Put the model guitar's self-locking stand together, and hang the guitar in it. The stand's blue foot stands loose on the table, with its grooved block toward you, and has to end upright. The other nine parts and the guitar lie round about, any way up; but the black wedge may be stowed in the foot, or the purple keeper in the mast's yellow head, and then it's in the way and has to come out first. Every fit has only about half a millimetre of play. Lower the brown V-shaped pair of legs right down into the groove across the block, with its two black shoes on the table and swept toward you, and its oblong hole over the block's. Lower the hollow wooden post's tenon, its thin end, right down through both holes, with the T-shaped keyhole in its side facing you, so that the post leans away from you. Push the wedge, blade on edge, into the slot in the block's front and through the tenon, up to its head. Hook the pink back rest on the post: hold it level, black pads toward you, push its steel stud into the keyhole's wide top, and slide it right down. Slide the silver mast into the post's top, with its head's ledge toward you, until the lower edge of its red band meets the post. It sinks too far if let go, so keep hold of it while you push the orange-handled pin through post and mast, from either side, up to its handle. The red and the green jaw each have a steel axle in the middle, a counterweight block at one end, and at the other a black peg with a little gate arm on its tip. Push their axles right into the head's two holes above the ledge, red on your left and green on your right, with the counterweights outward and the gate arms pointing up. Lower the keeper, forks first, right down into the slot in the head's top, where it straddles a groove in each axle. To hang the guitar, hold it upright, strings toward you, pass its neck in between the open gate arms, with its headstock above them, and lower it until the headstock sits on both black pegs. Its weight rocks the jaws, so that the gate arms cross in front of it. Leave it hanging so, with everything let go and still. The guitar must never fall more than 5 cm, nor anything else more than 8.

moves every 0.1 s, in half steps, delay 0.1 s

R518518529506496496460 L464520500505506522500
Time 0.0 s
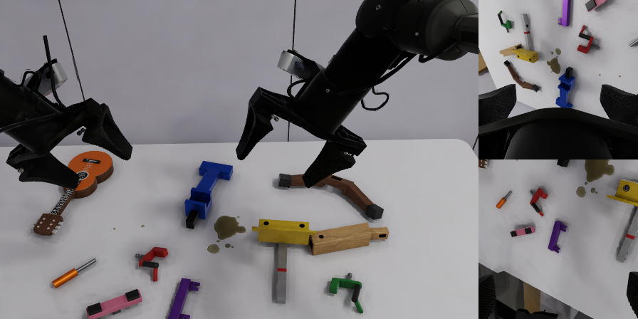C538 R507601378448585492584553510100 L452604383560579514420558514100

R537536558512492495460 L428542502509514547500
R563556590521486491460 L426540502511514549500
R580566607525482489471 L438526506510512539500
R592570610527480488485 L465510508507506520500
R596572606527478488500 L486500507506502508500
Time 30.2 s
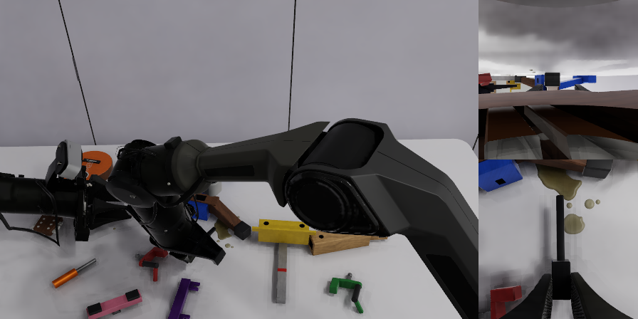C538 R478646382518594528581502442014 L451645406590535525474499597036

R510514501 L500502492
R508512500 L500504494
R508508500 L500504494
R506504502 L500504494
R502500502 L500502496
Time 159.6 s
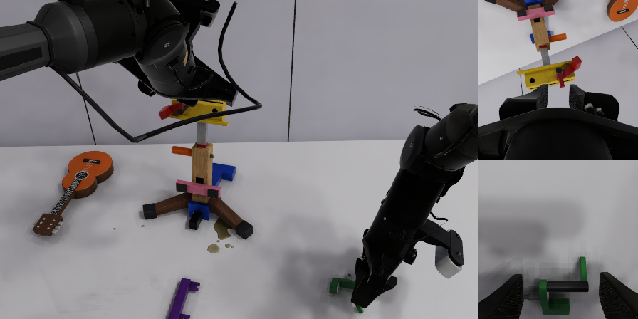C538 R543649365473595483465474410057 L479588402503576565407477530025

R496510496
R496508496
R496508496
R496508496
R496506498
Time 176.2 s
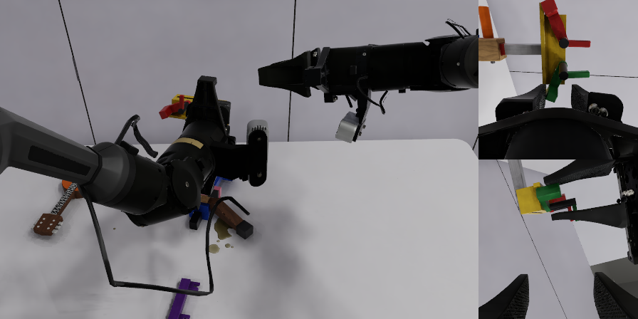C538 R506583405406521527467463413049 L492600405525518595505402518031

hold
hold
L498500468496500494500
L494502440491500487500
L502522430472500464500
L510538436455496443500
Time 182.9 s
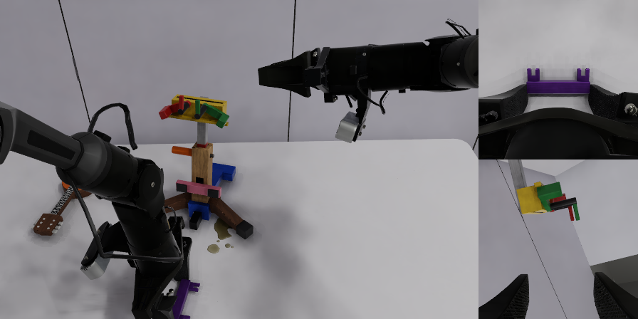C538 R506583405406521527467463413049 L474651364517598496481499402071

L500500502500500500460
L500500500500500500460
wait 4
R490502497517492485500 L500484500
R480504493534482470500 L500468500
R474506494555474455500 L512436505506500496490
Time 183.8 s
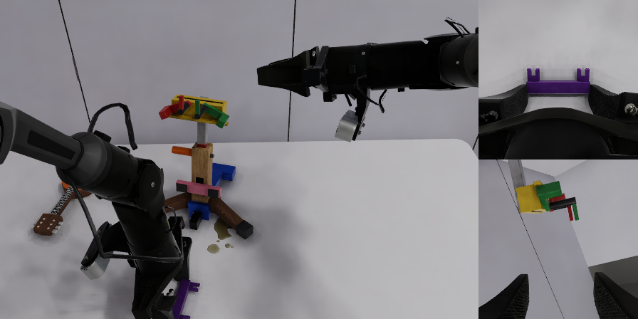C538 R505582405406523525468468411049 L474650364517598496481499402071

R474512496567470446500 L521408509510500493490
R478508505574470442500 L539376512521500485490
R483504511578470442500 L549356513527500480490
R489496519579472445500 L554342507531500476490
R493488524581472445500 L552334501534500474490
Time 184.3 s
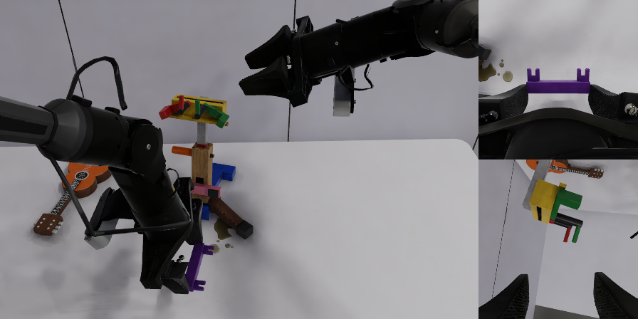C538 R499582404413544520488520403049 L481630366527596507481512403071

R494476530583474447500 L543332491532500472490
R496468534585474447500 L535332482530500470490
R498452538589474449500 L523348483532508474490
R500442540589474449500 L515362489535516478490
R500432540587476453500 L499396512545532489490
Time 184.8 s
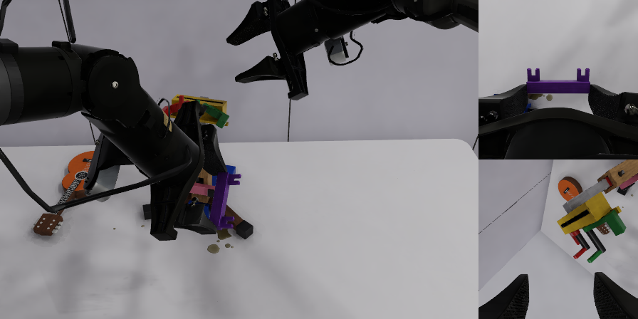C538 R496577409426560530524566429049 L490598363545585526484536408071

R502426538583480457500 L488424531554546499490
R504438530562488470500 L481438547564552506490
R507450522543494481500 L475444555568552510490
R507464514527498490500 L469446556571548516490
R507474510516500495500 L465446556575546518490
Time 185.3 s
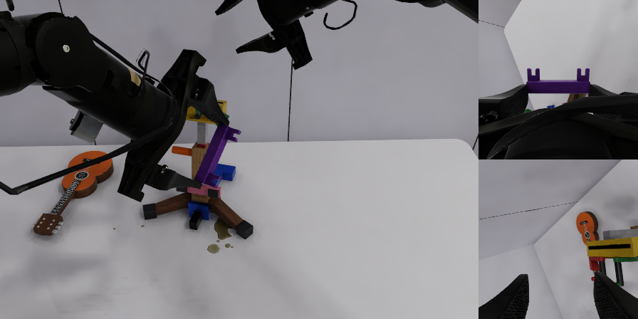C538 R494568413434561544548579463049 L488585369555574537456564437071

R508476508512502497500 L461446556577542523490
R508478506512502499500 L457444556579538527490
R508480506510502499500 L451442555578534533490
R508482506510502499500 L445442555578530537490
R506484504508502498500 L437442554578526541490
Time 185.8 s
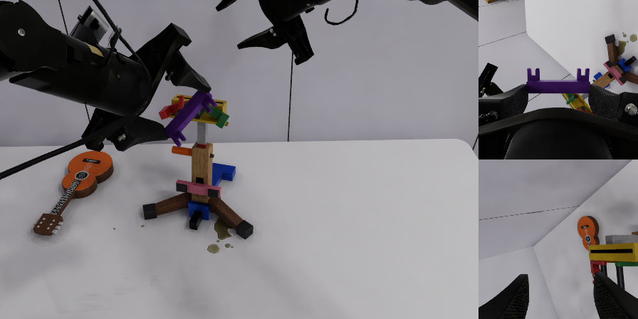C538 R494567414435560546550580466049 L481576379558562554431572490071

R504486504506502500500 L433442552577522545490
R502492502 L431442550575518549490
R500496502 L429442548575514551490
L463450558568508542490
L494458570560504532490
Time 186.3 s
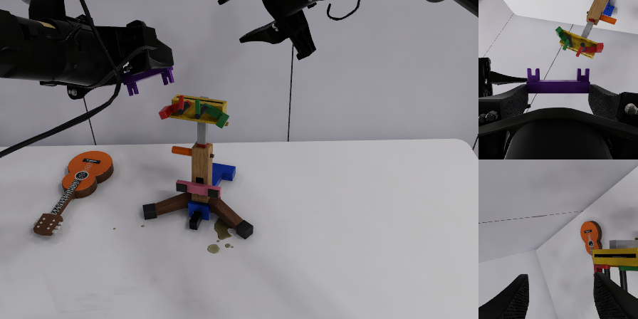C538 R495565414435559548550581468049 L469568389552547571415540534071

L530482596547492523490
L555504615539482518490
L565530614531474518490
L566548604527468524490
L548566571514470527490
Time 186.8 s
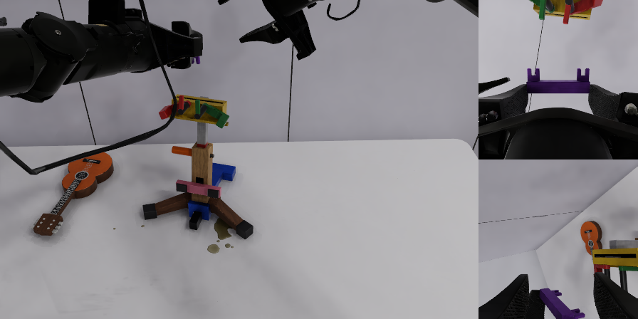C538 R495565414435559548550581468049 L479572409540534585408514537071

L529576544502474526490
L509560519499482518490
L500542508499490510490
L496514504504494502490
L496504500
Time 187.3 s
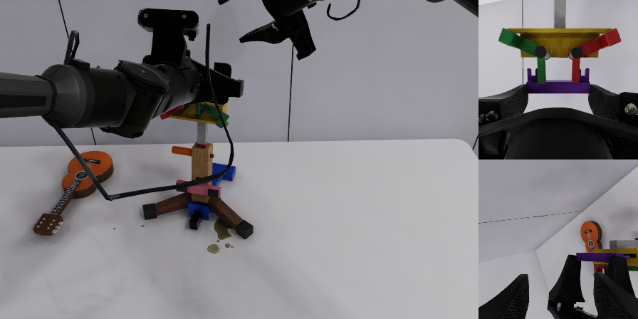C538 R495565414435559548550581468049 L484588416523538590403499525071

hold
L500492500
L500492500
L500490500
L500492500
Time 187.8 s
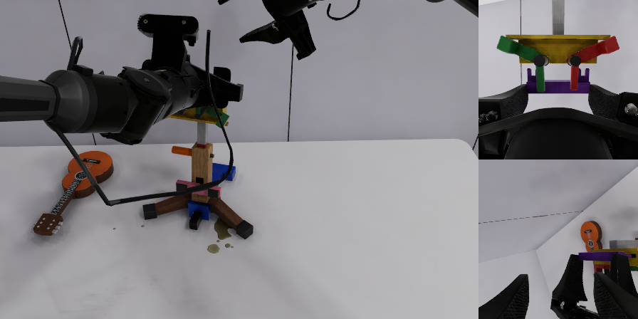C538 R495565414435559548550581468049 L484589416523537590403499525071

L500494500
L500496500
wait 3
L500500500
L500502500
L500504498
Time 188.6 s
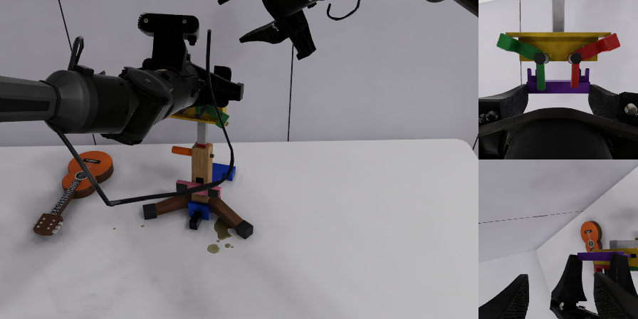C538 R495565414435559548550581468049 L484588416523536591403499525071

L500506498
L500506498
L500506500
L498508500
L498508498
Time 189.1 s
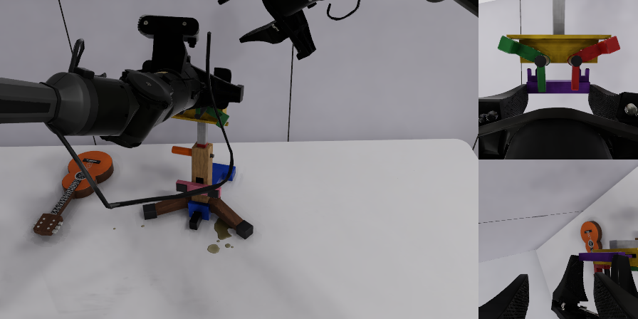C538 R495565414435559548550581468049 L484589416523536591403499525071

L498510500
L498510500
L500508500
L498510500
L500510500
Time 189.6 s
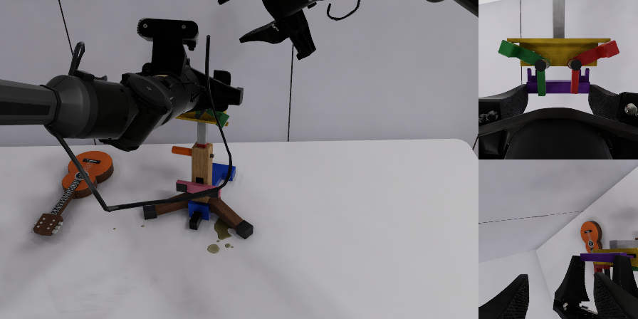C538 R495565414435559548550581468049 L484590416523535591403499525071

L500510500
L500508500
L500508500
L500508500
L500508502
L500506502
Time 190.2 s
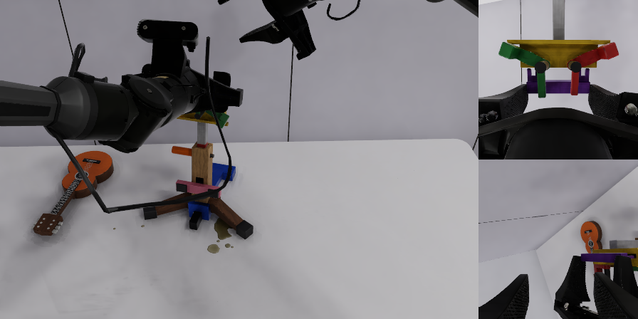C538 R495565414435559548550581468049 L484590415523536591403499525071

L500506500
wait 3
L500502500
L502504500
L502504500
hold
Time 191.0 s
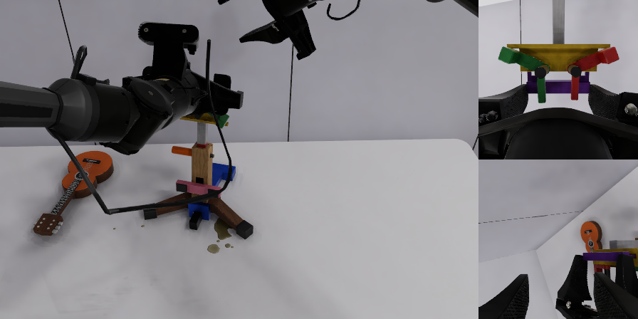C538 R495565414435559548550581468049 L484591416523536591403499525071

hold
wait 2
L500506498
L498512498
L498510498
L498512498
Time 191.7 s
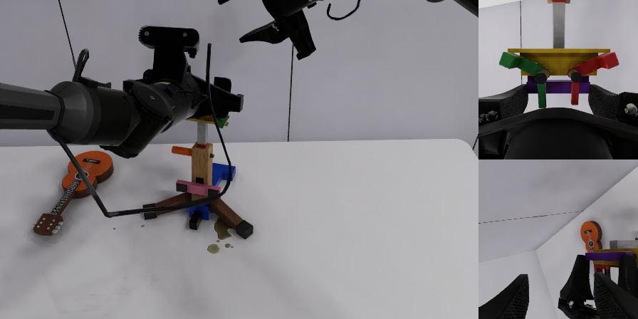C538 R495565414435559548550581468049 L484592415523536590403499525071

L498514498
L498512498
L500506500
hold
hold
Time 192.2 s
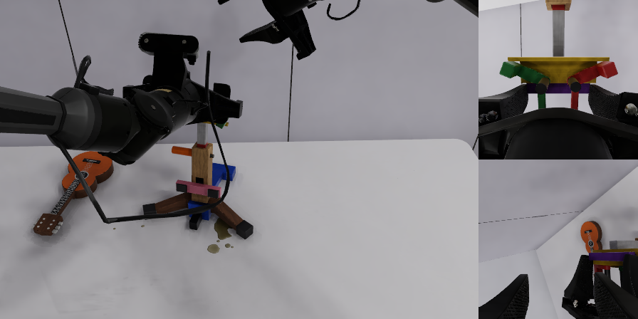C538 R495565414435559548550581468049 L484594415523536591403499525071

hold
L498500500500500500521
L498500500500500502521
L498500500500500502517
hold
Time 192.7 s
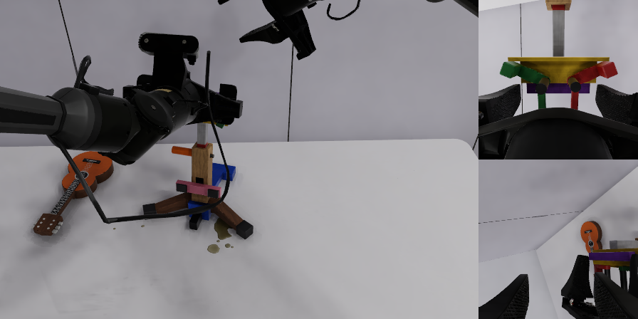C538 R495565414435559548550581468049 L484594415523536591403499525090

hold
hold
L481480483502496498500
L466458464506492496500
L431422478514482493488
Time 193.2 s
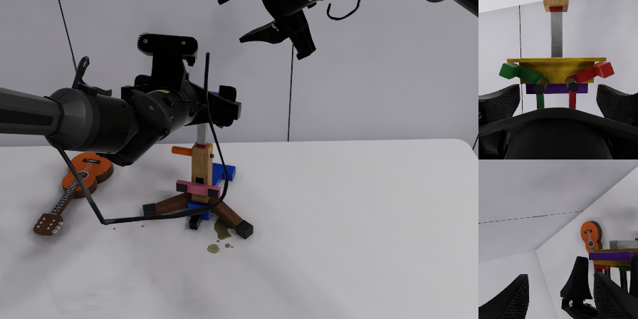C538 R495565414435559548550581468049 L483593413522536591403498524091

L406392500525474489488
L389388519527472490493
L378398525525470491500
L396468532502488502500
L418534535483504513500
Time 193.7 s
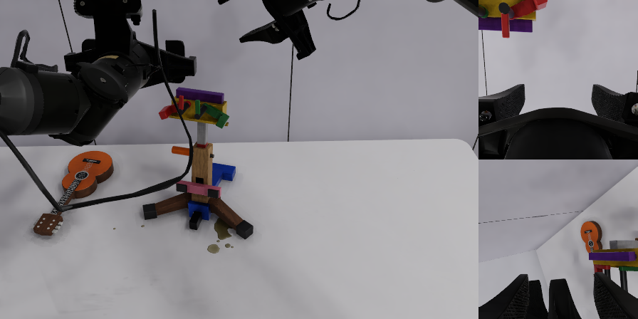C538 R495565414435559548550581468049 L464575415508522597400501508079

L434600528461520522500
L441638519446530525500
L438660496439534522500
L437662478435536516500
L430650464437534508500
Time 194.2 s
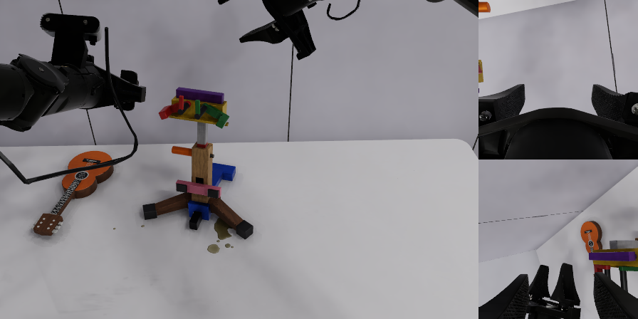C538 R495565414435559548550581468049 L446599418516555582403494523079

L429646454436532504500
L427636478444514505500
L424630503449496507500
L428618528461482510500
L432610540471476510500
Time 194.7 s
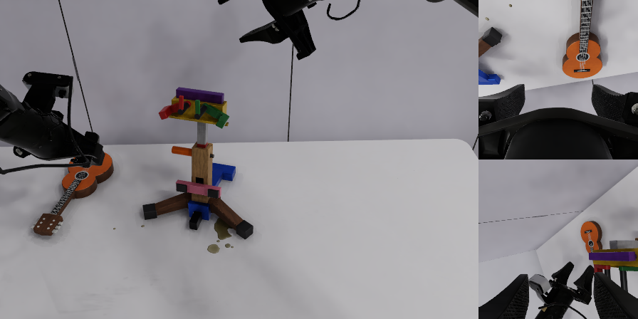C538 R495565414435559548550581468049 L432626415519581556405501532079

L454576531484480507500
L475546521492488504500
L487516511496494502500
L491500510
L494494508
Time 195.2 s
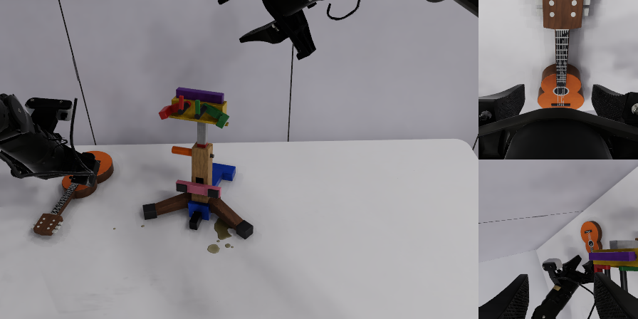C538 R495565414435559548550581468049 L425640419511587548403499523079

L494496504
L496498502
hold
hold
hold
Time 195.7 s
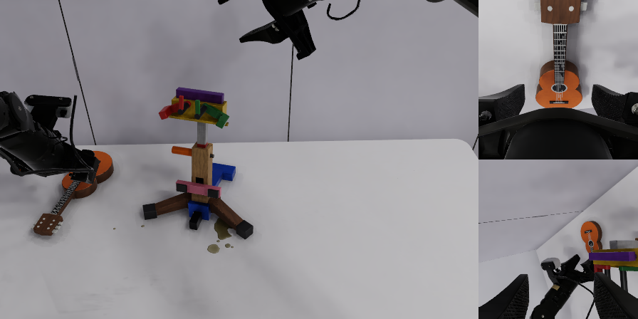C538 R495565414435559548550581468049 L425639420510587549402499522079

L502514508
L503526516
L503534520
L503530520
L503520518
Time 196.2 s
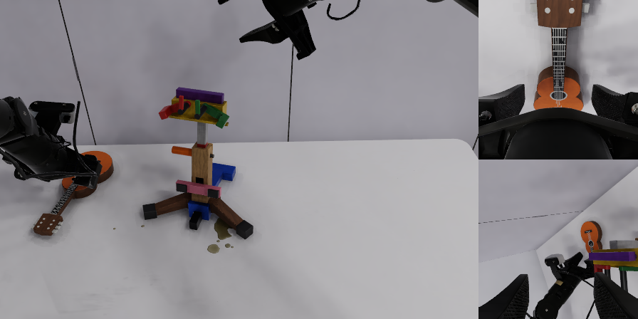C538 R495565414435559548550581468049 L425644421510588547402500522079

L503512518
L505510518
L505510516
L505510516
L507506512
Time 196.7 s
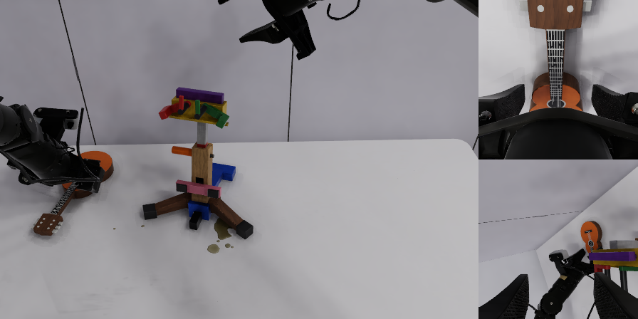C538 R495565414435559548550581468049 L425648423510588546402499522079

L507504512
L507502512
L507500510
L508498508
L508496508
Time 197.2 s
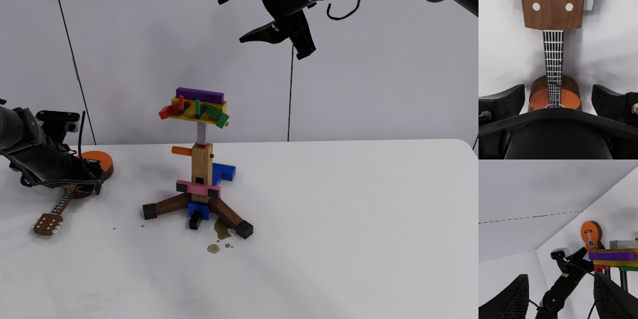C538 R495565414435559548550581468049 L425650424510588546402499522079

L508496508
L508494506
L508496506
L506496504
L504498502
L502498500502500500460
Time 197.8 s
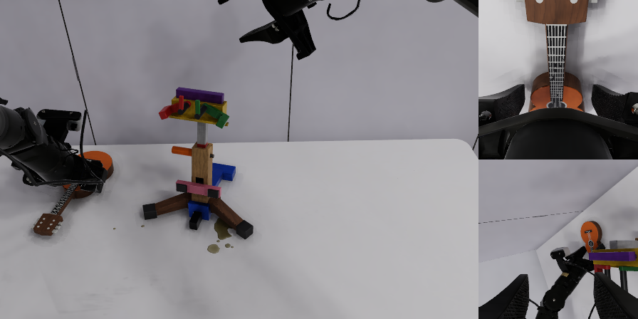C538 R495565414435559548550581468049 L425649425510587548402499522079

L500500500502500500460
L500500498500500500460
L500500498500500500460
L500500498500500500460
L500502498500500500460
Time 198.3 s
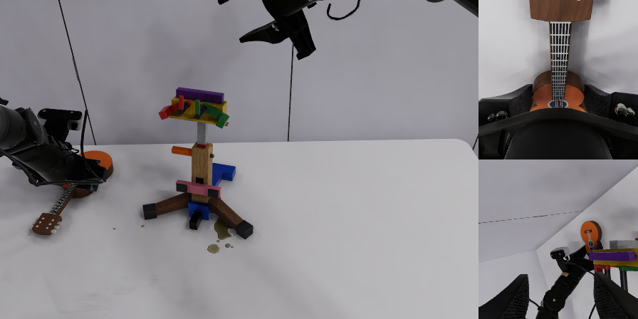C538 R495565414435559548550581468049 L426649426510587549402499522060

hold
hold
hold
hold
R497524488504486496500 L500484498
R493550478506474492500 L500470498
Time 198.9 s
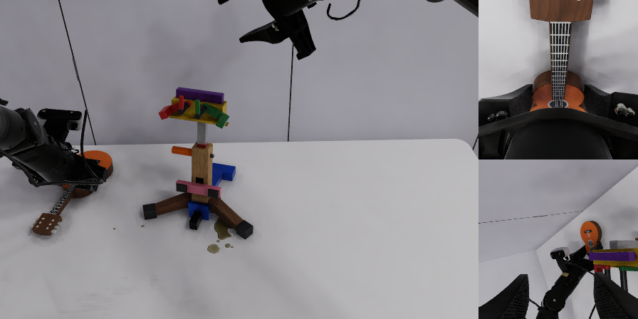C538 R495565414435559548550581469049 L426649425510587549402499522060

R492574463511460489500 L506454492502510508490
R494582458515456491500 L513438489503522516490
R499578456520456493500 L525434479508544533490
R499572456524456497500 L536436468509562545490
R502564458528460502500 L540442460511576555490
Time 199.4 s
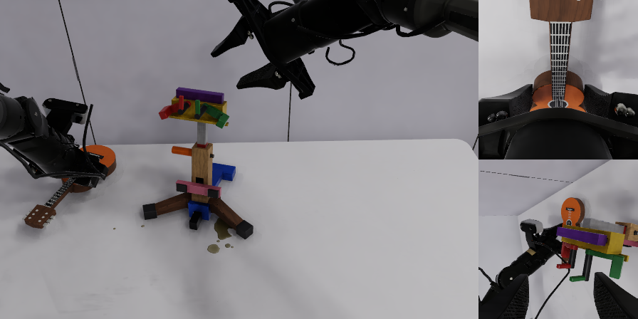C538 R492580405427560533560579490049 L428642422509587548407490535060

R506560460530464504500 L539444456513580559490
R510552465532472504500 L537444456514582561490
R512546469530478504500 L535442458516582561490
R511528479522486503500 L532440460519582559490
R509516488516492503500 L532440462521582559490
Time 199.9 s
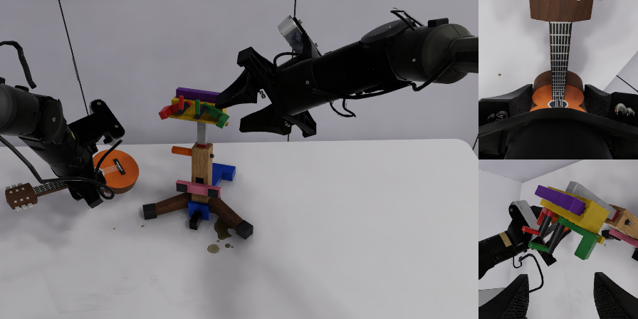C538 R493593397419552526557580520049 L437633408503587550458456579060

R508504494508496502500 L532440464521582557490
R506500496 L532442464521582557490
R504500496 L532444462521582557490
R504500494 L532444460523582557490
R504500494 L538448464523582557490
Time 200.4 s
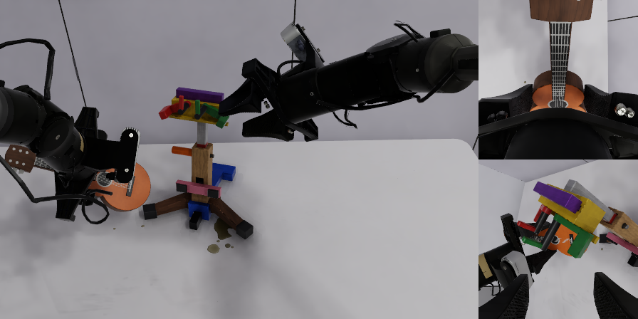C538 R494594397418551527557579524049 L443624398502582557528445579060

R504500494 L542450470523582557490
R502500494 L559456483525582558490
R500500494 L571460492525582556490
R498500496 L582460497525582556490
L586460497527582558490
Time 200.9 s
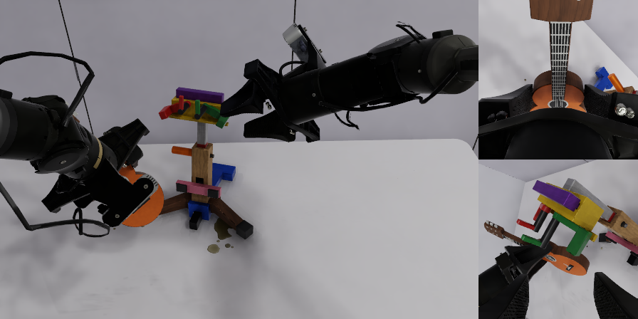C538 R494594396418550527556579524049 L452619393507577564579457544060

L588458497529580558490
L588454499533578556490
L580456505531568552490
L570462508529558546490
L545474523520536531490
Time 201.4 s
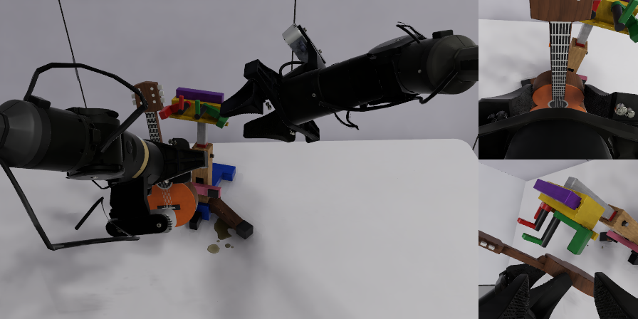C538 R494594396418550526556579524049 L471613391519570569598487486060

L526482536515518519490
L510486537509506511490
L502488530508502506490
L497486522506500504490
L493486520506498502490
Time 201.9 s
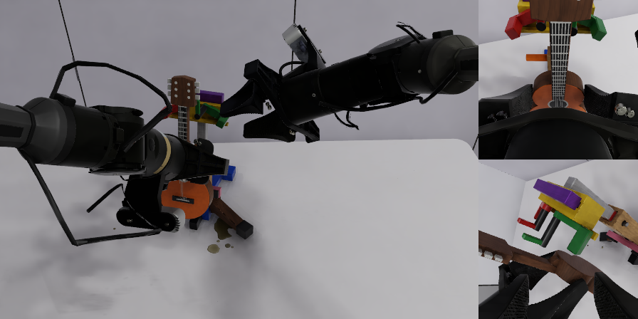C538 R494594396418550526556579524049 L477613394522568570596497473060

L493484518506496502490
L493484518504496502490
L493484516504496502490
L493484516506498502490
L493490512
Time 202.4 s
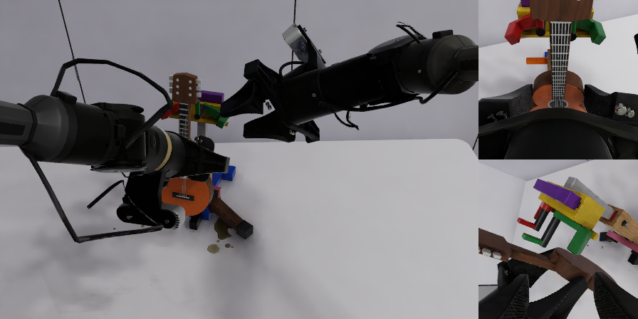C538 R494594396418550526556579524049 L477612395522568570596499472060

L494494508
L496496506
L498498502
hold
hold
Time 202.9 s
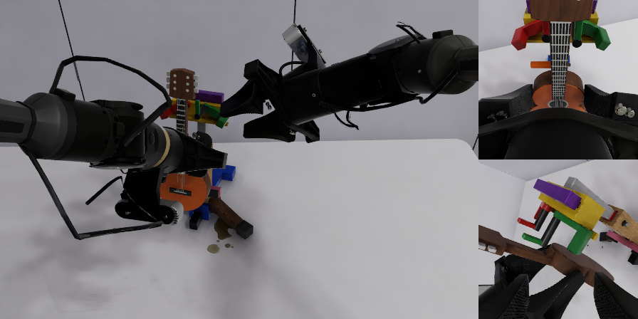C538 R494594396418550526556579524049 L476611396520567572596500473060

hold
L502502506
L503502510498500498490
L503502510
L505502510
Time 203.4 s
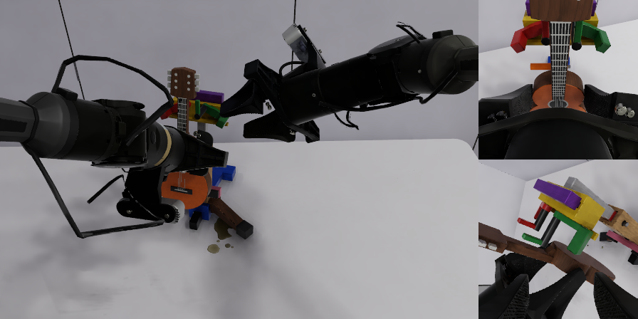C538 R494594396418550526556579524049 L476611397520567572596500473060

L507504512
L505504510
L508504508
L512504509
L512504509
